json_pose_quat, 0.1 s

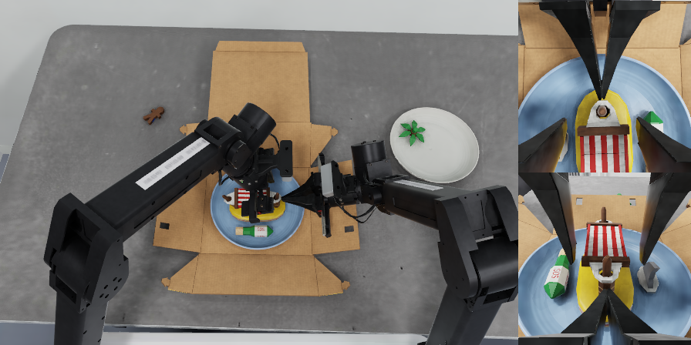R 335 -63 53, 1 94 -35, 100 0 1, 0. L 336 -25 77, -1 -40 -92, -100 2 0, 57. Camera -1 -2 848, 45 0 -89, 0 -100 0
{"right": {"position": [0.335, -0.063, 0.053], "rotation": [0.400, -0.580, -0.581, -0.407], "gripper": 0.000}, "left": {"position": [0.336, -0.025, 0.077], "rotation": [0.146, 0.685, -0.700, 0.142], "gripper": 0.057}}

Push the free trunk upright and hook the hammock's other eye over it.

{"right": {"position": [0.335, -0.066, 0.054], "rotation": [0.401, -0.580, -0.581, -0.406]}, "left": {"position": [0.335, -0.021, 0.086], "rotation": [0.146, 0.685, -0.700, 0.140], "gripper": 0.058}}
